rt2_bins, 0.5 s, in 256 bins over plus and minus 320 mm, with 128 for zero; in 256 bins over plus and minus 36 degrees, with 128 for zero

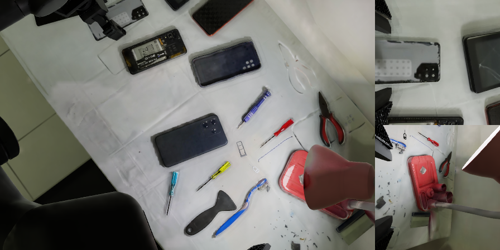R 279 -219 127, 83 14 -54, 16 -99 -1, 82. L 330 492 5, 34 -5 -94, -16 -99 -1, 82. Camera 203 24 1022, 9 12 -99, 79 -62 0

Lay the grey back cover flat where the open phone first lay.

0 128 128 128 128 128 128 0 129 128 126 128 128 128 0
